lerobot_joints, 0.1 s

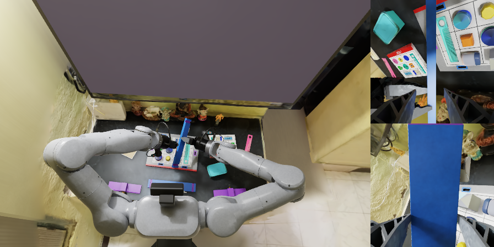R joints 28 -22 -55 -122 139 4 9, 403 -61 201, 45 79 -42, 25 -56 -79, 48. L joints -57 -63 61 -125 18 -13 -1, 366 -13 229, 25 -57 -78, 45 78 -42, 30. Camera -88 -43 1285, 48 -2 -88, 1 -100 2
{"right_j1.pos": 27.7, "right_j2.pos": -22.0, "right_j3.pos": -55.2, "right_j4.pos": -122.4, "right_j5.pos": 138.8, "right_j6.pos": 4.1, "right_j7.pos": 8.9, "right_grip.pos": 58, "left_j1.pos": -56.9, "left_j2.pos": -62.8, "left_j3.pos": 60.6, "left_j4.pos": -124.6, "left_j5.pos": 18.0, "left_j6.pos": -12.8, "left_j7.pos": -0.5, "left_grip.pos": 37}

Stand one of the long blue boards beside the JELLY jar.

{"right_j1.pos": 27.7, "right_j2.pos": -22.0, "right_j3.pos": -55.2, "right_j4.pos": -122.4, "right_j5.pos": 138.8, "right_j6.pos": 4.1, "right_j7.pos": 8.9, "right_grip.pos": 43, "left_j1.pos": -54.6, "left_j2.pos": -64.4, "left_j3.pos": 60.1, "left_j4.pos": -123.7, "left_j5.pos": 18.0, "left_j6.pos": -11.0, "left_j7.pos": -0.5, "left_grip.pos": 37}
